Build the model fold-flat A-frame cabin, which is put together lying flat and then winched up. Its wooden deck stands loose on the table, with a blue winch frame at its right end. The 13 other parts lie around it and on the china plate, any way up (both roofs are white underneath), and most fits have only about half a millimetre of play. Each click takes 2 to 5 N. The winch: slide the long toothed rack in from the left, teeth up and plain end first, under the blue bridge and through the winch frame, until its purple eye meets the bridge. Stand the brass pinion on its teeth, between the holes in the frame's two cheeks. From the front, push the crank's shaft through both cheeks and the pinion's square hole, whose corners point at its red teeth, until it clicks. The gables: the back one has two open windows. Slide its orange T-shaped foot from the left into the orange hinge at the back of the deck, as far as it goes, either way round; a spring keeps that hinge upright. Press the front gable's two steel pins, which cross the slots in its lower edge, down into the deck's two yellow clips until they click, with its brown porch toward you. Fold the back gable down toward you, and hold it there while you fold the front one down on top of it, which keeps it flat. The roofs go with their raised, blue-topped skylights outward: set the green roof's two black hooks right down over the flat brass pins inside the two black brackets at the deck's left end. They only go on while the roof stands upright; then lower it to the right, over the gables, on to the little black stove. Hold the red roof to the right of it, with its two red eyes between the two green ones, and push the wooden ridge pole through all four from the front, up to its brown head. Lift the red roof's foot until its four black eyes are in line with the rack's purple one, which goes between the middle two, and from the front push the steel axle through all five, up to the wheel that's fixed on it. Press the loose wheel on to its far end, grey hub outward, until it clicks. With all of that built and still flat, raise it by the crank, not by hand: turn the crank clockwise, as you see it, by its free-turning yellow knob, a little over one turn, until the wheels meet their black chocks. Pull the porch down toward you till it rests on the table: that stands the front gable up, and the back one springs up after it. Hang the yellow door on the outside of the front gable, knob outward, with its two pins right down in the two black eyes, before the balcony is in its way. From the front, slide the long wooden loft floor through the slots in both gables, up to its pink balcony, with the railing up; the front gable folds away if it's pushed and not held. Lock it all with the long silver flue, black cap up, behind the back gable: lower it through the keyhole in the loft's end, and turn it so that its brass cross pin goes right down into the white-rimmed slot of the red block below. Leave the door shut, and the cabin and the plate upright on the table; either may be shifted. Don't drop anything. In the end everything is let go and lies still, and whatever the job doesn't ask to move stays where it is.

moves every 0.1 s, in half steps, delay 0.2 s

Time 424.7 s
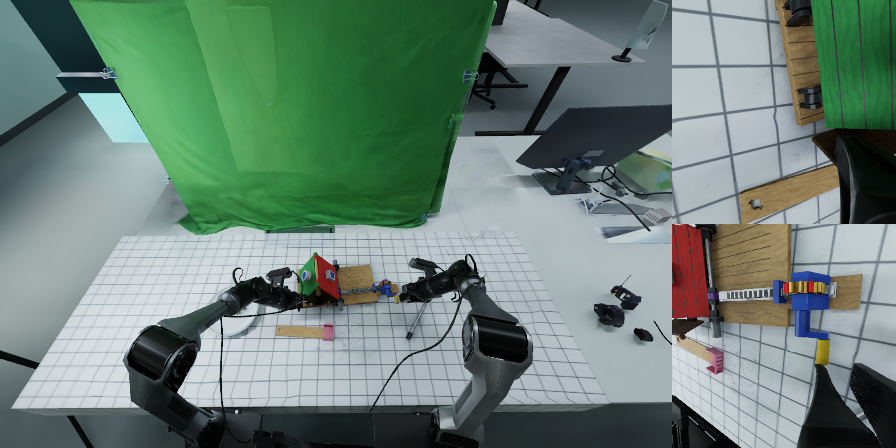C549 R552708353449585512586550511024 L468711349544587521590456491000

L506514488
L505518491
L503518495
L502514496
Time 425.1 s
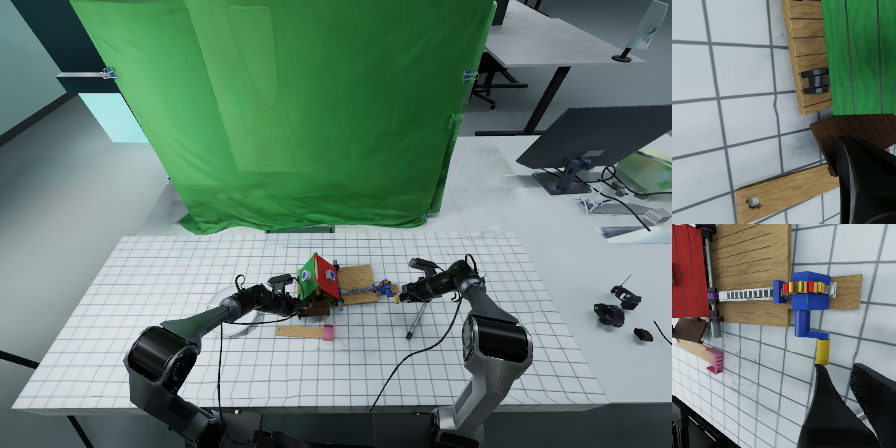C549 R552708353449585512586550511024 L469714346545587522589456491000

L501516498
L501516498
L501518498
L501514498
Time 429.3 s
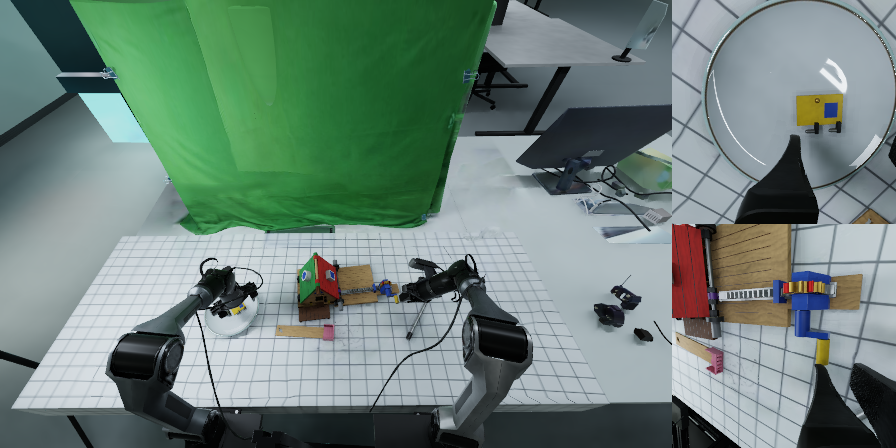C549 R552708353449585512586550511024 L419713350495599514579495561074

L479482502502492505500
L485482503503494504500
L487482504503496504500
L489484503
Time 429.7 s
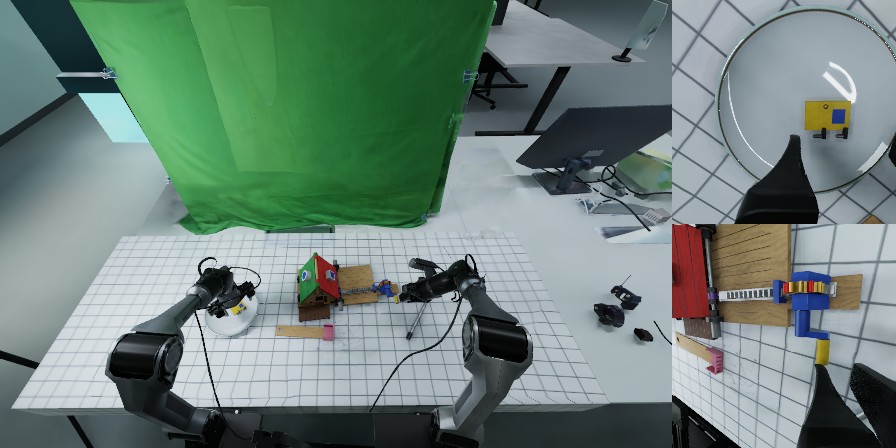C549 R552708353449585512586550511024 L417713350493599514577497563074

L489484503
L489484503
L490486502
L493490501
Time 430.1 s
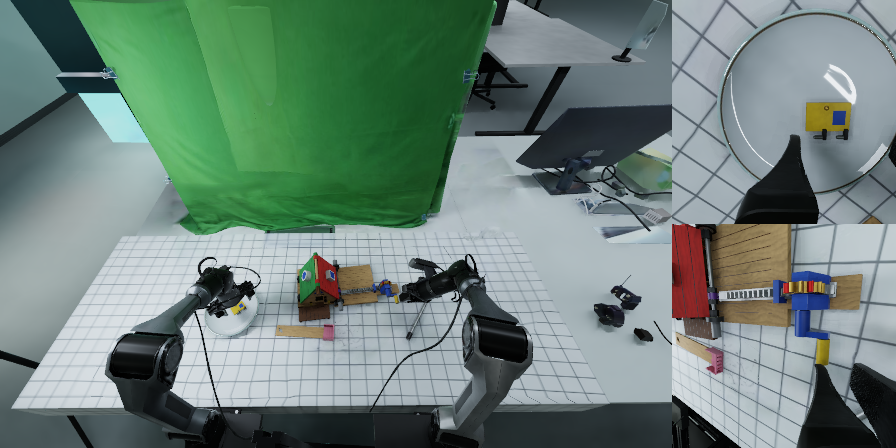C549 R552708353449585512586550511024 L416712351492599514577497564074

L497496501
hold
hold
hold
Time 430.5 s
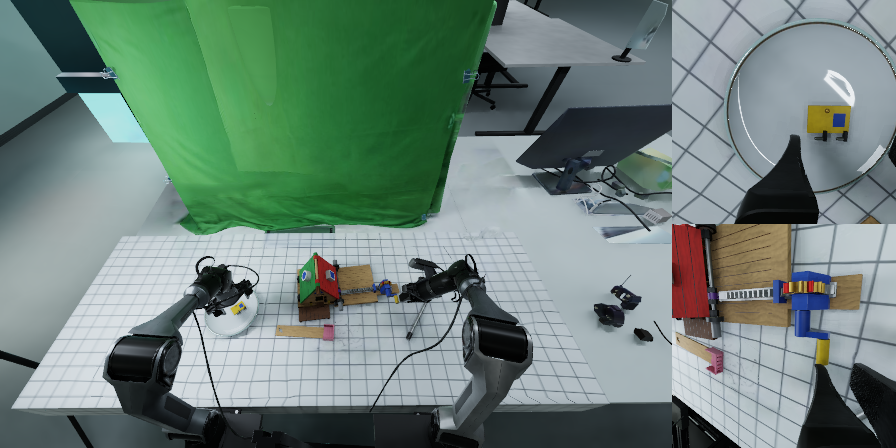C549 R552708353449585512586550511024 L415711351491599515576497564074

hold
L499518502501500498486
L496534503501500498486
L496544503501498498493
L498542504
L498538504
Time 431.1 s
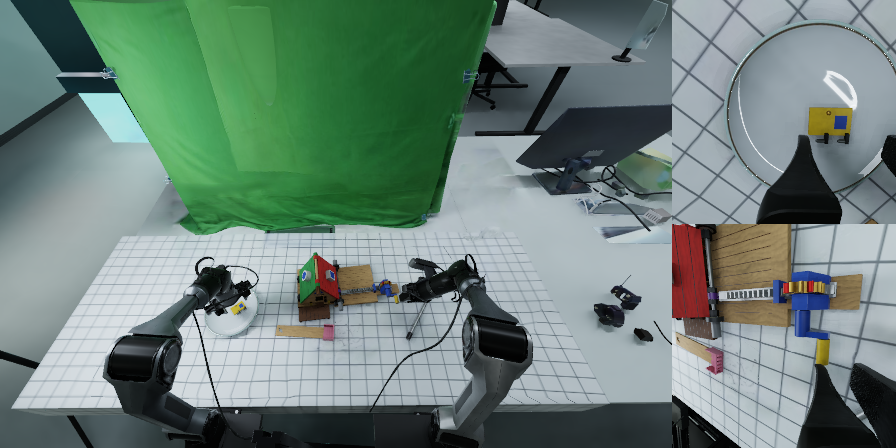C549 R552708353449585512586550511024 L415712351491598515576497565061

L498534504
L497534501
L498530499
L498530499
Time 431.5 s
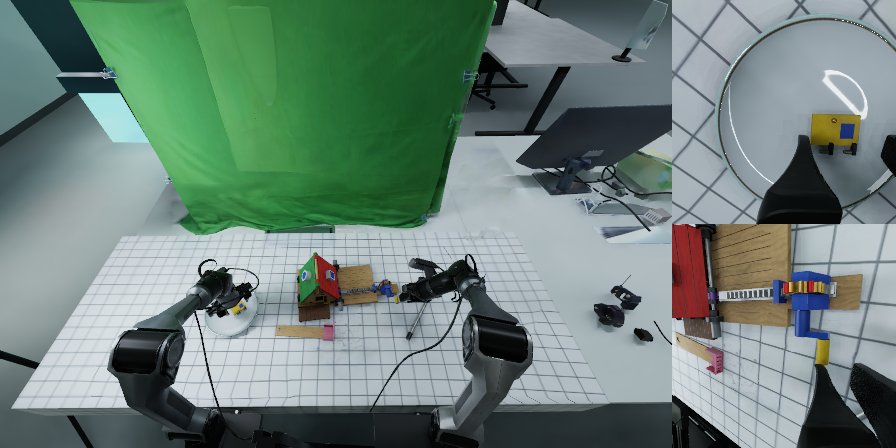C549 R552708353449585512586550511024 L414716352491598516576496565061

L500530500
L499530502
L500526500
L499520497
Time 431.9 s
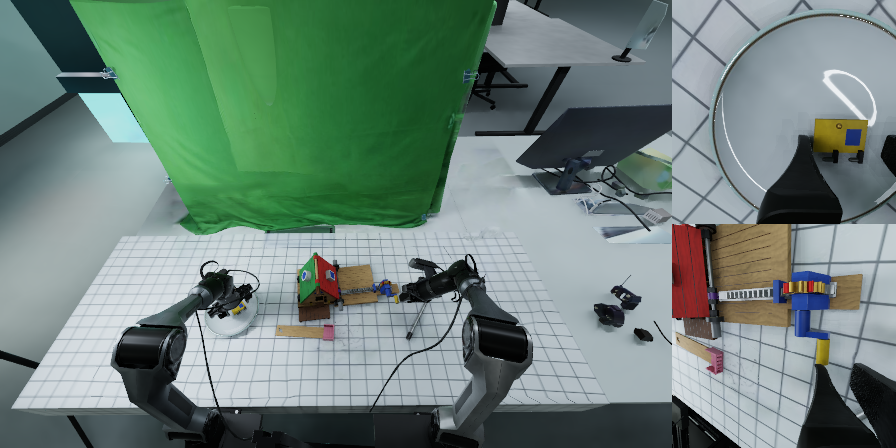C549 R552708353449585512586550511024 L414719352491598516576496565061

L499516497
L499516497
L501514498
L502514496
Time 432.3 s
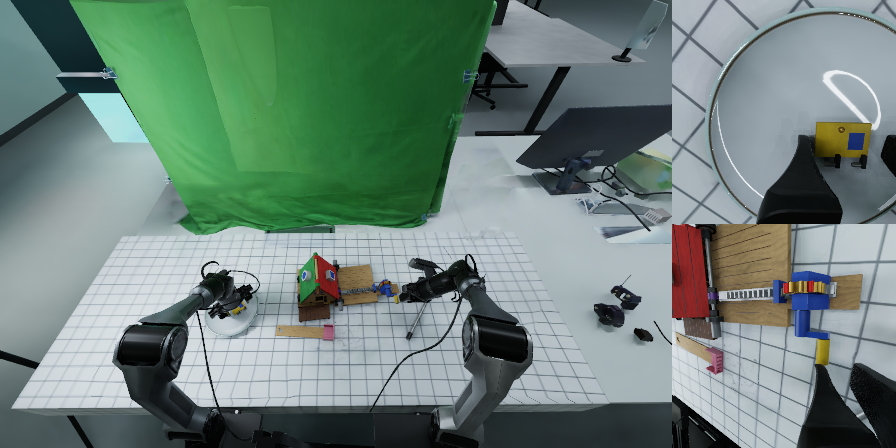C549 R552708353449585512586550511024 L414720352491598516576496565061

L501512498
L501508498
hold
hold
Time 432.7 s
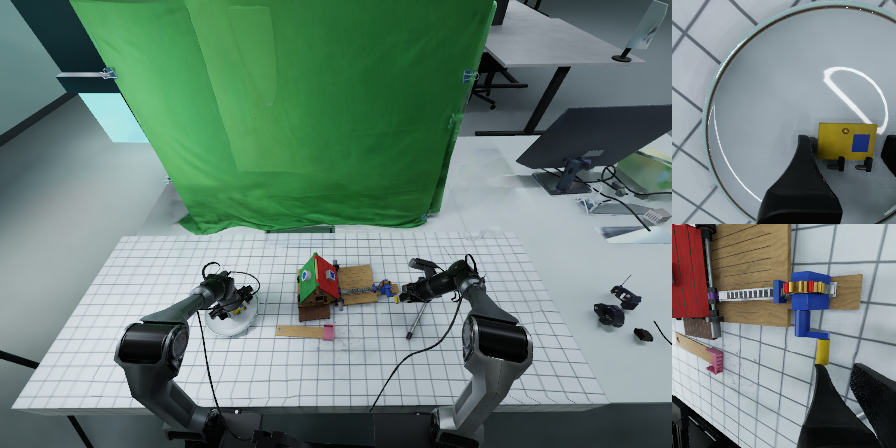C549 R552708353449585512586550511024 L414722352492598515576496565061

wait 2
L500500500498500499495
L500500500498500499495
L500500500498500499492
L500498500500500500492
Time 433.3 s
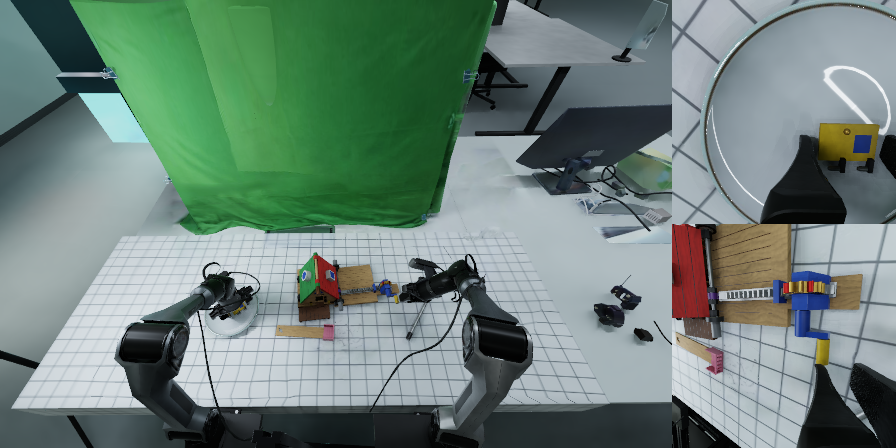C549 R552708353449585512586550511024 L414722352492598515576496565058

L500498500500500500492
L500498500500500500492
L500500500498500499492
L500500500498500499492
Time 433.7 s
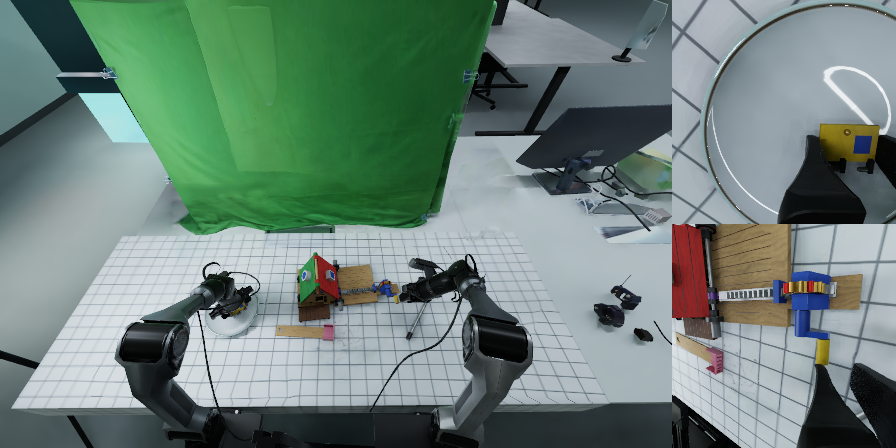C549 R552708353449585512586550511024 L414722352492599515576496565047

L500498500500500500492
L500498500500500500495
L500500500500500500506
hold
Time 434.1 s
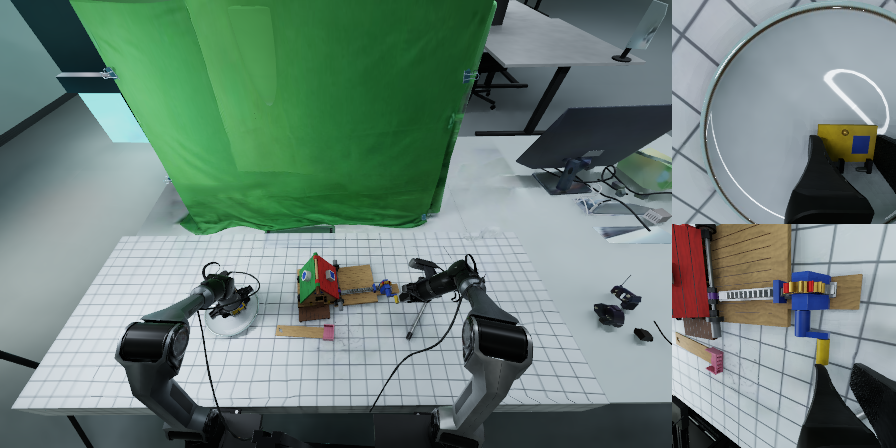C549 R552708353449585512586550511024 L414722352492598515576496565044

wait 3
R508510497506492488500 L504476500
R517518498516484474500 L507452499500502500500
R525522499522478466500 L519446503503514499500
R529522504524474463500 L532448508505524498500
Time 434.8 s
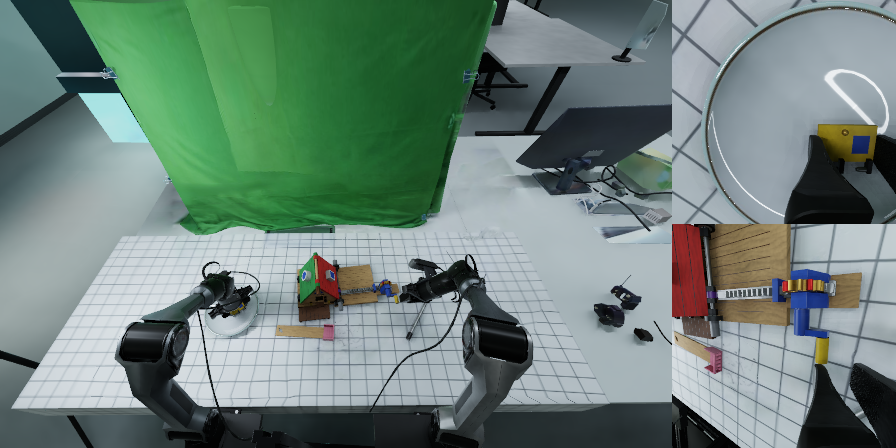C549 R553708352451586512587548512024 L413721352491599514576497565044

R528518508524474463500 L548460511508538497500
R528514508525472465500 L560466515511544497500
R528510512525472465500 L564468515511548497500
R527508514525470465500 L566468516513550497500
